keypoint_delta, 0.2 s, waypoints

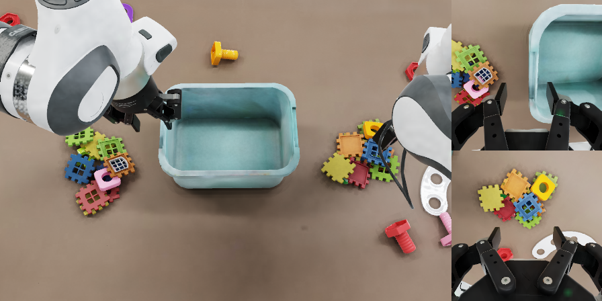R 315 721 326, -1 100 0, 84 1 55, 78. L -124 711 340, 12 99 0, 99 -12 1, 55. Camera 856, 1 93 38, 100 -1 0

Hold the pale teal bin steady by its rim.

R498517502492500519512500478 L509508506503500499494501499
